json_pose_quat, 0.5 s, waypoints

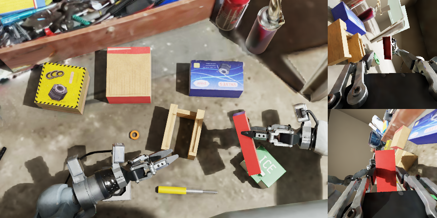R 288 -158 193, 26 95 -18, 33 -27 -90, 50. L 257 28 185, 29 -96 -2, -34 -13 93, 73. Camera 110 67 1177, 26 -3 -97, -13 -99 0
{"right": {"position": [0.288, -0.158, 0.193], "rotation": [0.603, -0.767, -0.051, -0.212], "gripper": 0.050}, "left": {"position": [0.257, 0.028, 0.185], "rotation": [0.660, 0.715, -0.030, 0.228], "gripper": 0.073}}

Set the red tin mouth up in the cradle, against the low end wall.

{"right": {"position": [0.320, -0.113, 0.206], "rotation": [0.655, -0.725, -0.023, -0.211], "gripper": 0.009}, "left": {"position": [0.242, 0.001, 0.180], "rotation": [0.714, 0.672, -0.026, 0.195], "gripper": 0.072}}
